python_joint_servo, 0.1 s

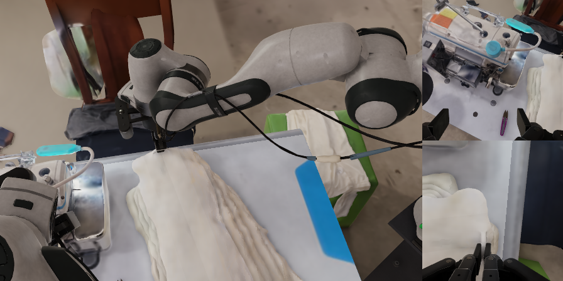R joints 37 56 3 -62 0 118 -30, 590 102 90, -2 4 -100, 93 -37 -3, 9. L joints 7 -64 5 -164 -3 128 12, 350 451 390, 48 -3 -87, -2 -100 2, 89. Camera -19 363 1025, 47 -34 -81, -58 -81 0
right.servo_j([0.654, 0.971, 0.056, -1.084, -0.003, 2.059, -0.516])
right.gripper.move(0.009)
left.servo_j([0.125, -1.119, 0.086, -2.858, -0.051, 2.231, 0.203])
left.gripper.move(0.089)

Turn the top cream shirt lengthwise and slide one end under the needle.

right.servo_j([0.667, 0.932, 0.075, -1.071, -0.049, 1.984, -0.672])
right.gripper.move(0.000)
